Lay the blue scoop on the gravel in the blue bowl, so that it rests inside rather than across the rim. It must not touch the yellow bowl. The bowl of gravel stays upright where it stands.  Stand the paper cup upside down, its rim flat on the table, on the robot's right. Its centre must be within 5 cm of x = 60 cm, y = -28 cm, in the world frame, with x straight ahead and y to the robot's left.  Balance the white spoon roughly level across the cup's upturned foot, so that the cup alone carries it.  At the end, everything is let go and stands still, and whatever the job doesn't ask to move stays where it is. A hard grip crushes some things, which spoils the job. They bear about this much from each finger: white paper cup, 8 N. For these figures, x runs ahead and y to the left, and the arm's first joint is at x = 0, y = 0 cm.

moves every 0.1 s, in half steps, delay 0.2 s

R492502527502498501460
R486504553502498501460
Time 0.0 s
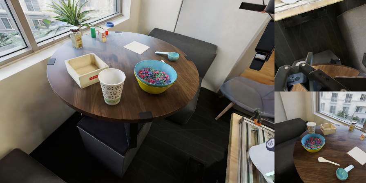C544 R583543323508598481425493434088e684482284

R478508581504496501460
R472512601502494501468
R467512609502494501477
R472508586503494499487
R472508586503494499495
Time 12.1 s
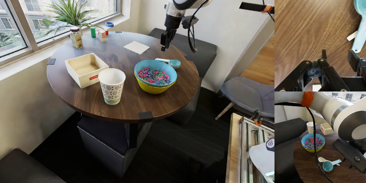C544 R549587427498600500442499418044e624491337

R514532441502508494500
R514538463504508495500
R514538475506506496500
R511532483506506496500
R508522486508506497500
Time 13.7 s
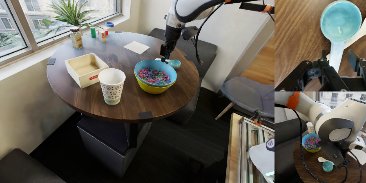C544 R549594411499600497439497421044e626487331

R502506501
R504502501
R504500501
R504498501
R502496501
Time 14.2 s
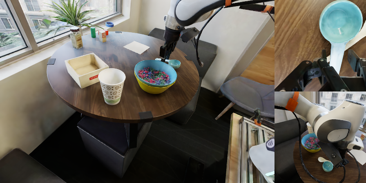C544 R549596411500600500438500422044e626487330

hold
hold
hold
hold
hold
hold
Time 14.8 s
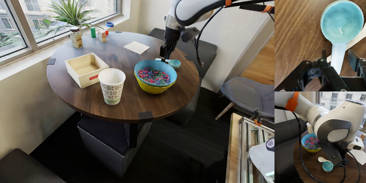C544 R549596412500600500438500422044e626487330

hold
hold
R503502499500498500460
R503500499500498500460
R500500500500498500460
R500500500500498500469
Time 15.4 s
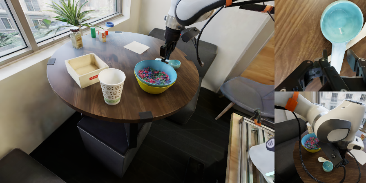C544 R550596412500600500438500422036e626486330

R500500500500498500478
R500500500500498500478
R500500500500498500478
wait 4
R499484502
R499470502
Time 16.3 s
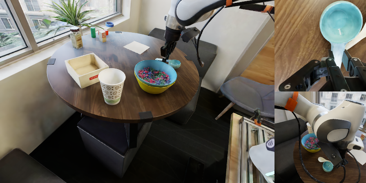C544 R550596411500600500438500421022e627486330

R500430500500490500490
R500396500498482499490
R500368494498472499490
R497354490499464497490
R486386465499460497490
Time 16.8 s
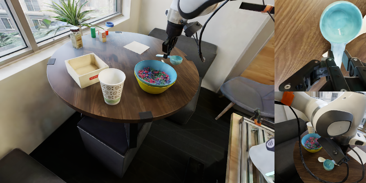C544 R550587412499600501443500418022e629485328

R471424440497460497490
R467464436497466497490
R463490428497468497490
R465504423498468495490
R469510418498470495490
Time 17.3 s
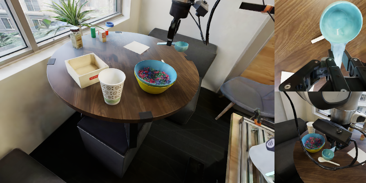C544 R546569404498600501463501407022e634481322

R469508413499470497490
R468506411499468497490
R469504413500468500490
R466504414500468500490
R467504419500470500490
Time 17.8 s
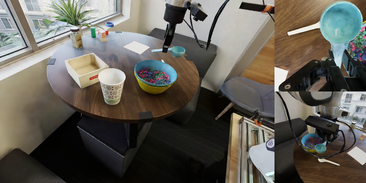C544 R539570388500600500483500402022e634480319

R469504428502474501490
R474504445502478501490
R478504455501482503490
R481504465501486503490
R484502470501488503490
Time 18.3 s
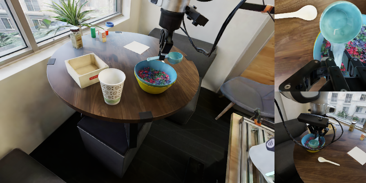C544 R533571373501600500500500400022e635479315

R486502475499490502490
R486502480499490502490
R486502482499492502490
R486502482499492502490
R486500482501494503490
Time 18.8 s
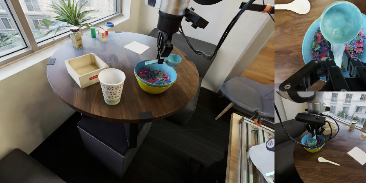C544 R531572368501600500508500400022e635479314

R486500482501494503490
R490500488
R492500493
R494500498
R496500500
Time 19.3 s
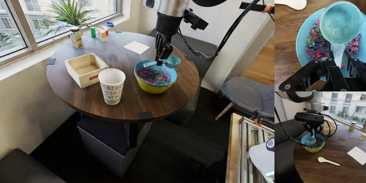C544 R530572365501600500511500401022e635479314

R496500500
R496500500
hold
hold
hold
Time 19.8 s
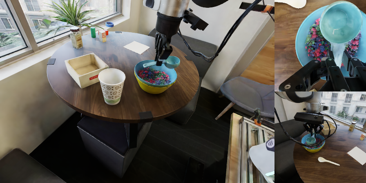C544 R529572365500600500512500401022e635479314

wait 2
R496516500
R489530496
R488544493
R486548492
R486548497
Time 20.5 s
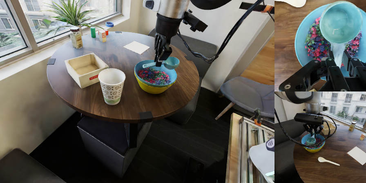C544 R529573364499600501512501401022e635479314

R485544499
R487534501
R489528502
R489526502
R490526503
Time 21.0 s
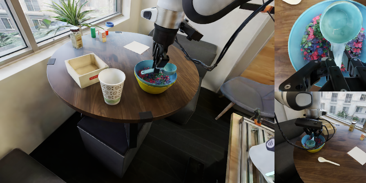C544 R528580363499600500513501401022e633480314

R490528503
R490528503
R490522503
R491516501
R493514502
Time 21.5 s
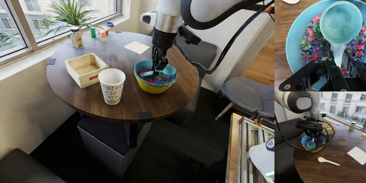C544 R528583363499600500513501401022e632480315

R493512502
R493512502
R493512502
R493510502
R493508502
R496504500
R496502500
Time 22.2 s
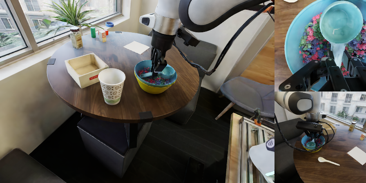C544 R527584363499600500513501401022e631480315

hold
R498496499
R498496499
R498496499
R498496499
R501496498
R501496498
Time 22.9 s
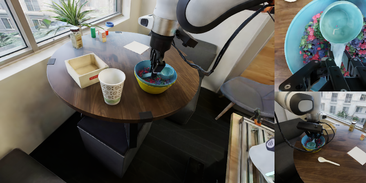C544 R527585364499600500512501401022e630481316

R503498499
hold
hold
hold
R502498501500500500540
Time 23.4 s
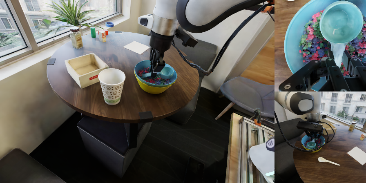C544 R526585363500600500512500401022e630481316

R502498501500500500540
R502498501500500500540
R502500501500500500540
R501500498500500500540
R501500498500500500540
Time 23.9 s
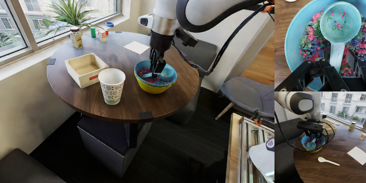C544 R527585364500600500512500401044e630481316

R501500498500500500532
R500500500500500500523
R502500501500500500514
R502500501500500500506
hold
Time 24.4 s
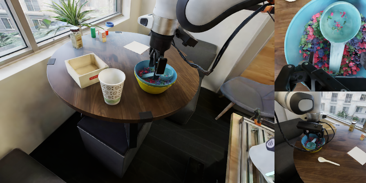C544 R527585363500600500512500401085e630481316

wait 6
R501470498
R500442496
R499418485508492497500
R501406475515484493500
R500426466526474488500
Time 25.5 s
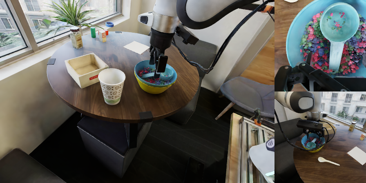C544 R527581364501600500512500401088e631481315

R500450460532468484500
R499478459534466483500
R498496461537464482500
R499506463537464482500
R502512462537464482500
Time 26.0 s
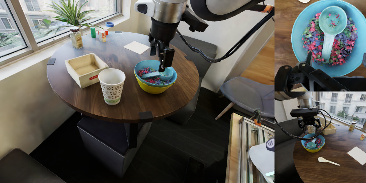C544 R526570358508598519530516406088e634479311

R502516462534464483500
R502518462534464483500
R502520462535462481500
R500520461535462481500
R496522460535462481500
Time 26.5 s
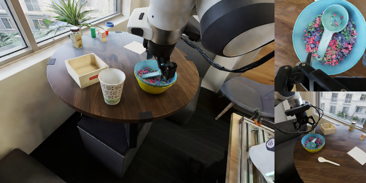C544 R526571352511589544553532422088e633479308

R494524459535464481500
R492526460535464481500
R490526460536464479500
R488526459536462479500
R486526458536462479500
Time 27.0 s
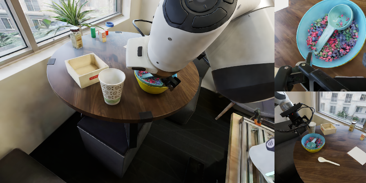C544 R525573346508574567574541446088e631479305

R484526458536464479500
R484526458534464479500
R481528454534464479500
R477528455535464477500
R473528453535464477500
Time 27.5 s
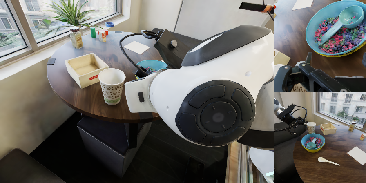C544 R521575340499555584588540475088e626481302

R469528452535464475500
R463528450536464473500
R459528450537464471500
R448530450535464469500
R440532449535464469500
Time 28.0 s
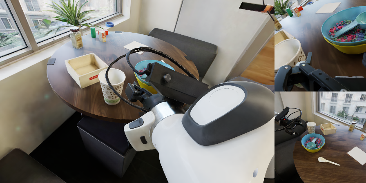C544 R515576332484533593594533504088e619484300

R435534458533470470500
R434536464528476472500
R439536475523482474500
R448534480517486477500
R459532491512490479500
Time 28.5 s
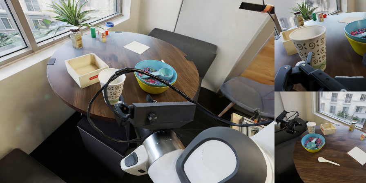C544 R505578325468515594594516529088e611490297

R467532498509492482500
R474530501508492484500
R478530502506494485500
R480530501506494485500
R480530501505494487500
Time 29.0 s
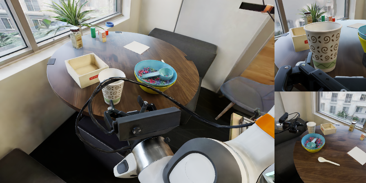C544 R499581325463509593593508536088e605494297

R481530499505494487500
R484530496502496488500
R489528496501498487500
R492524493500498489500
R494522493500498489500
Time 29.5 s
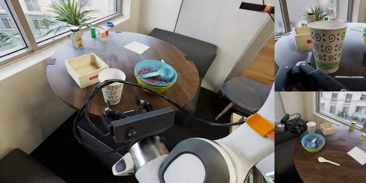C544 R496582326461506592592504539088e603495297

R496520494499498491500
R496520494497498490500
R496520494497500490500
R495516496498500493500
R497512497
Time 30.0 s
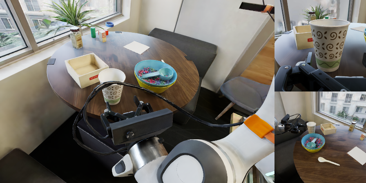C544 R496583326461507592592502539088e603496297

R498508499
R502504501
hold
R504500501
R504500500
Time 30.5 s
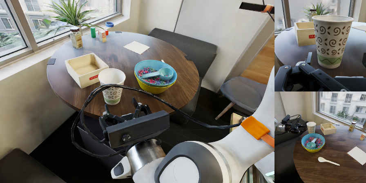C544 R495585325460508592592499540088e602497297

R504498500
R504498500
hold
hold
hold
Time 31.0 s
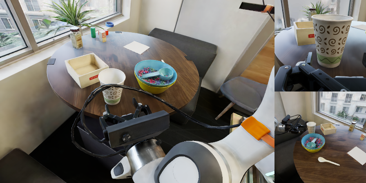C544 R495585325461508592592499539088e602497297

R502496501
hold
R502496501
hold
R502496501
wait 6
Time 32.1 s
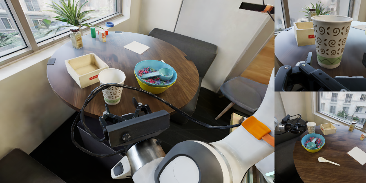C544 R495585325461508592592500539088e602497297

R495502507
R490502515500498500500
R479502528
R468502539500496500500
R460500549
R453500555500494500500
R456500554
R458502548
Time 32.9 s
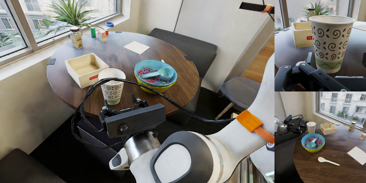C544 R494585331461509592592500539088e602497298

R464502540
R466504532
R470506523
R471506519
R471508519
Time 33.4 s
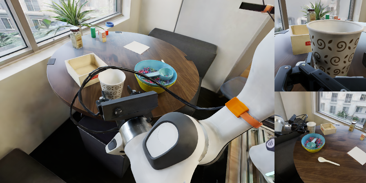C544 R490584339461509592592500539088e601497301

R472508517
R471510519
R473510522
R472510517
R473510515
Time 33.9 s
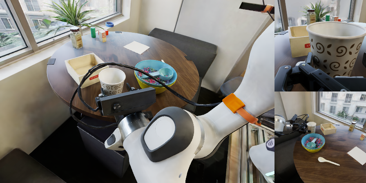C544 R489584342461509592592500539088e601497302

R473512513
R475512510
R476512508
R476512506
R476512506
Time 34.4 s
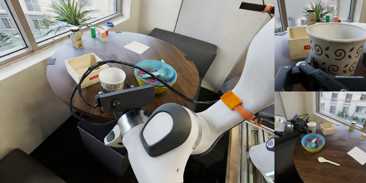C544 R488584344461509592592500539088e601497302

R479512505
R486512503
R492508499
R495504496
R500498496
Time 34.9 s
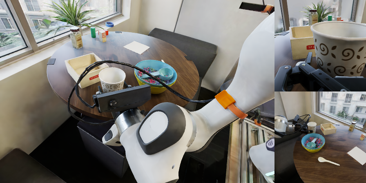C544 R486585345459509591591500541088e600499303

R501496496
R504494500
R506496502
R506496502
R506496502
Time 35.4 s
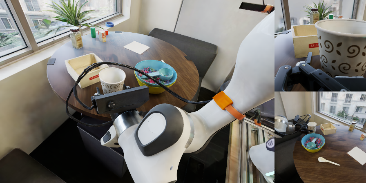C544 R485586344459509591591500541088e599499303

R506496500
R504496500
R504496500
R504496500
R504496500
R504496500
R504496500
R504498500
R504498500
R504498500
R504498500
R504498500500504500500
R506500502500508500500
R507500505500514500500
R505504504498518499500
R500506504497520501500
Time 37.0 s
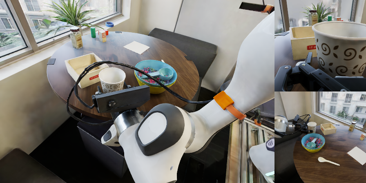C544 R486585345461508592592500540088e599499303

R495508502497522501500
R491512501497520501500
R487518499498520499500
R485520499498514499500
R485522499498510499500
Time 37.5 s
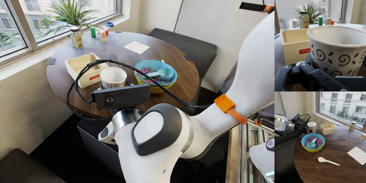C544 R489583346470508595595500530088e598500303

R485520499500508500500
R487518499500506500500
R485518499498506499500
R486514497
R489508500
